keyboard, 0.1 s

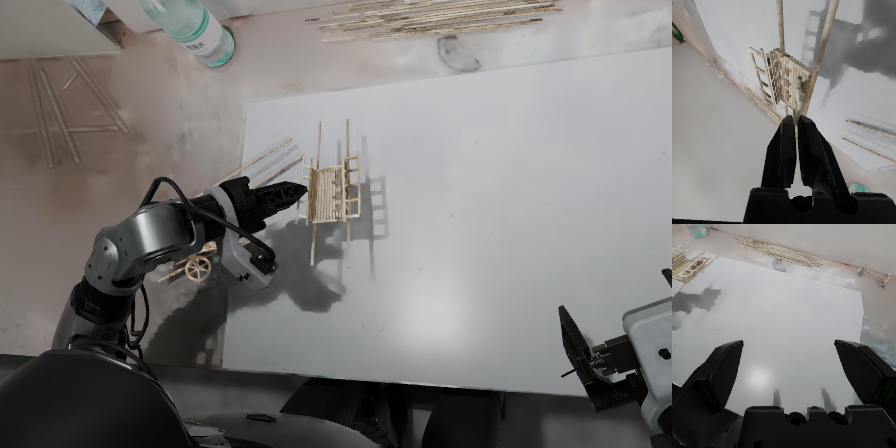R 90 506 22, -27 58 76, 94 1 33, 82. L -228 568 156, 59 71 38, -75 65 -5, 4. Camera 685, -30 94 19, 95 30 0

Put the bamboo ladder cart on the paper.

L> d22 f7 w3 i1 l1 x4
